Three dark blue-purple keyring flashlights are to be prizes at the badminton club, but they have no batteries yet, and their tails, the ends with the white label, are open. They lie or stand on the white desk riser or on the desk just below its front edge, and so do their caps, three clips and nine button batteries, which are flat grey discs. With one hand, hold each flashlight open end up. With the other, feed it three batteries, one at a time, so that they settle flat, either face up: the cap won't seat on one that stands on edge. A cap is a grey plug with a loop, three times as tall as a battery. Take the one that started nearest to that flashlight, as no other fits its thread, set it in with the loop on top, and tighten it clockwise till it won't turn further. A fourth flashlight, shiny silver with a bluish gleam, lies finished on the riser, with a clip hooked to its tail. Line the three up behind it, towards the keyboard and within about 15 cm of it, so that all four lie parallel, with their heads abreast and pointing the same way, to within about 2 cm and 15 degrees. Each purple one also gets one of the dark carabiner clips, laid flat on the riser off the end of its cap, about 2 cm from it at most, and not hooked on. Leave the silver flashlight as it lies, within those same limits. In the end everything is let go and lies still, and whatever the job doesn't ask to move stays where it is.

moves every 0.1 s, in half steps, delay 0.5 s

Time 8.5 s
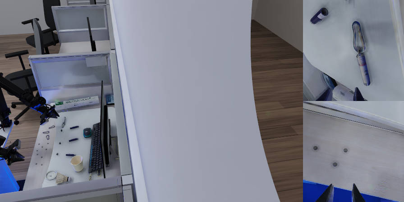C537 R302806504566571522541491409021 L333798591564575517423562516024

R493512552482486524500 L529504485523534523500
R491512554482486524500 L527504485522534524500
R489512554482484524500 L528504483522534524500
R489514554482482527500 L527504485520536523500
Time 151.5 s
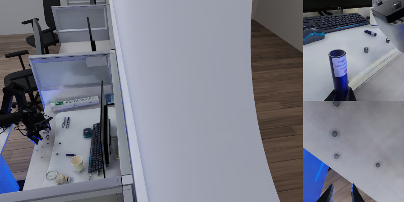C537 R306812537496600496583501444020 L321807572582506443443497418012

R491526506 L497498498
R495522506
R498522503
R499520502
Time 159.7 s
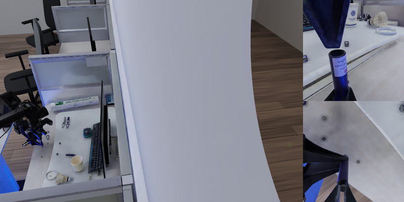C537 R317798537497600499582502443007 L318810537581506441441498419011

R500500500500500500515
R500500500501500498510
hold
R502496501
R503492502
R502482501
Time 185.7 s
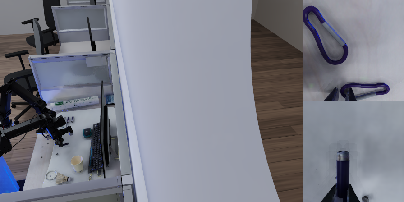C537 R351806532514599508555499416012 L310828584499600500400499497012

R493482542514472491490
R502486534514476491490
R502496527513476490490
R503498525513476490490
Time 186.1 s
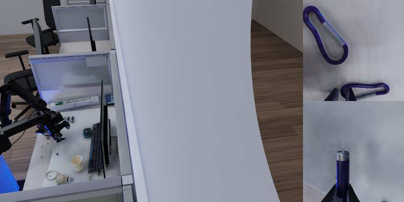C537 R344807540510599513575501433012 L310828584499600500400499497012

R508486526514484491490
R509480524514490491490
R509484522512496491490
R508488519510498493490
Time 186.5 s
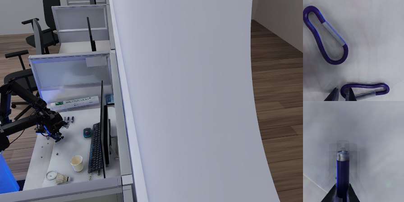C537 R341811544508598516585502447012 L310828584499600500400499497012

R507488518509498494490
R505492516509498494490
R503496515508498496490
R505496514508498496490
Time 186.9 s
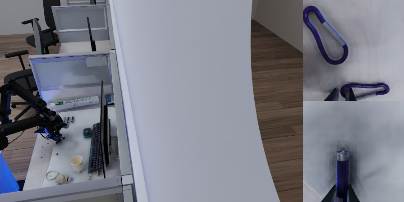C537 R341813545508598519588502452012 L310828584499600500400499497012

R503496512507498498490
R503496512507498498490
R503494512507498498490
R503496512507498498490
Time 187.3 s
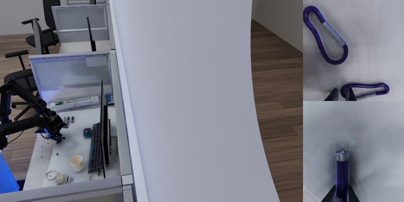C537 R342814545510597520588501452012 L310828584499600500400499497012

R503496512504498498490
R503496512
R501496511504498498490
R501496511505498496490
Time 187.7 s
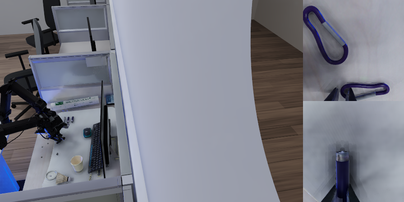C537 R342814545510597521588501452012 L310828584499600500400499497012

R501496511
R501496511
R501496511
R501496511
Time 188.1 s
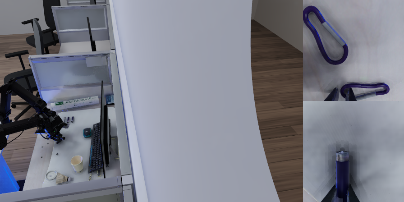C537 R342814545510597521588501452012 L310828584499600500400499497012

R501496511 L500500500
R503496510 L500498500
R501496511503498500514 L499498502500500500489
R501496511503498500511 L499498502500500500489
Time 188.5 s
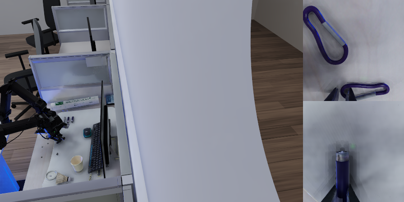C537 R342814546511597521588501452012 L310828584499600500400499497012

R501496508503498500507 L503498500501500498495
R498496506 L503500500
R498496506
R498496506
R498478503 L503486502
R498458499 L503474502
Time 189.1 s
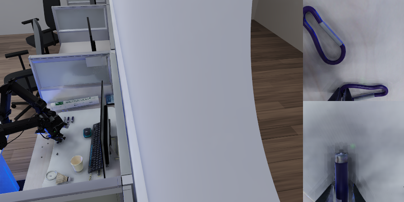C537 R343814546511597522588501453022 L309828584498600500400498497006

R485452481498506503500 L507456500500516497496
R472456468494512505500 L512440501501532496496
R457474454490518507500 L512438501500538493496
R452484448489520504500 L506444502502536494496
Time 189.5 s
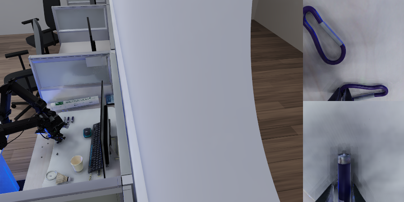C537 R342814547510597522588502453022 L309828584498600500400498497006

R457492452490518503500 L504452501501530496496
R461496455492518501500 L509454502501530496496
R458498453492518501500 L512452501502532494496
R461500455492518501500 L512454501502530494496
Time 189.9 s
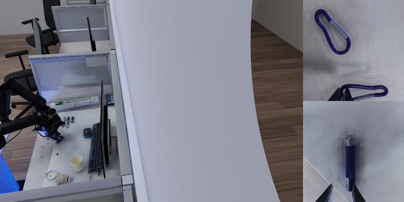C537 R336808543505598518586505450022 L311820583501600499401501510006

R470514460490518500500 L520458500502532494496
R474532462488520499500 L530460500504534495496
R483528472491516498500 L526470502502528497496
R493524482494514498500 L530484503504530498496
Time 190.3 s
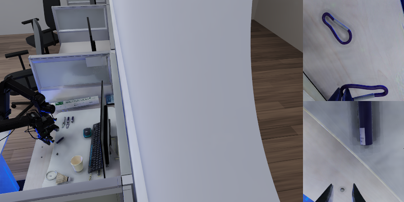C537 R325810533501600510581505441022 L313813583503600499404503528006

R498524486495514496500 L542488502505536496496
R497524485495512496500 L552490497505542494496
R499520489495510496500 L553490500505544494496
R505506494496506495500 L553490500505544494496
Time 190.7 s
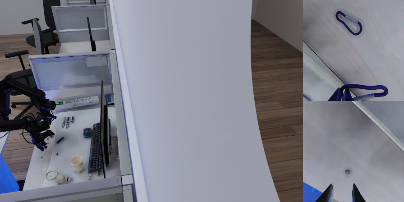C537 R317817526497600502575504434022 L318807582507600498411507545006

R508498496496504495500 L553490500505544494496
R509496494 L552490497506544492496
R509496494 L552490497508544493496
R508494496 L552490497508544493496
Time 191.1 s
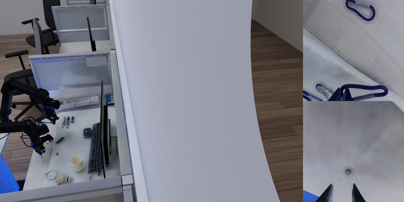C537 R314822524496600500570503429022 L328806581510599497424509565006

R508494496 L551490499508544493496
R506496495 L550490501508542493496
R504496498 L546492500508540493496
R502496497 L526494499505528496496
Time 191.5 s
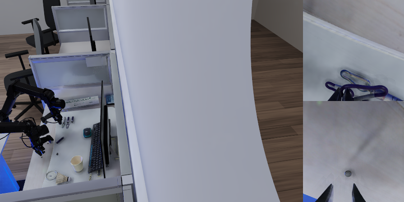C537 R314823524496600499570502429022 L339806581514599497444511582006

R501498498 L517502498506526499496
L518506499507526498496
L514508501506524499496
L506508502503514500496
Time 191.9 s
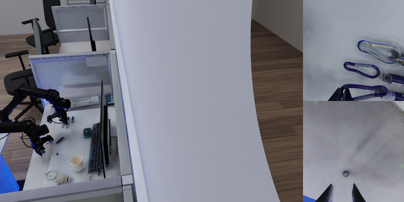C537 R315822524498600498570500428022 L350806580519598496467510594006

L500508503501506498496
L499506502
L504492501
L504486501499502494496
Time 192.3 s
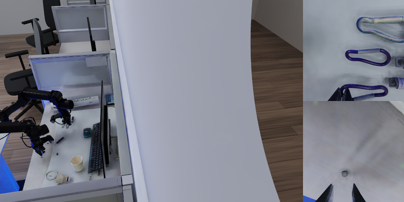C537 R315822524498600498569500428022 L354808580519598496481507598006

L502494501
L502494501
L500494500
L500494500
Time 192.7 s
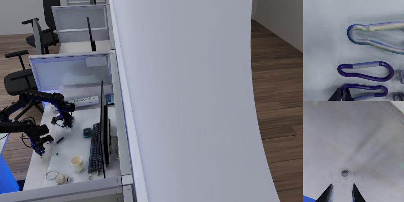C537 R315822524498600498569500428022 L354813580518598496483507598006

L500494500
L499494502
L502494501
L500494500
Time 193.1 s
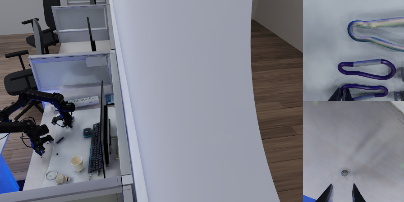C537 R315822524498600498569500428022 L354813580519598496484507598006

L499494502
L499494502
L499496502
L500496500
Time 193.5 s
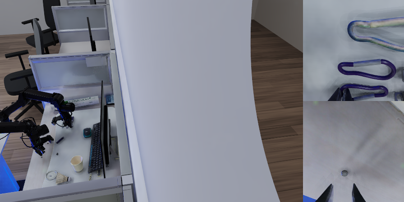C537 R315822524498600498569500428022 L354813580519598496484507598006

L500496500
L500496500
hold
hold
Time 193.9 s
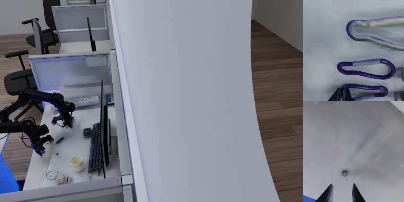C537 R315822524498600498569500428022 L354813580519598496484507598006

hold
hold
R500510500
R500518500
R500522500
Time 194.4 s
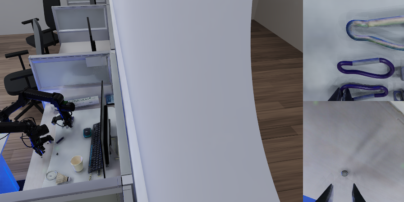C537 R315822524498600498569500428022 L354813580519598496484507598006

R501522498
R501522498
R501522498
R498520499
R498516499
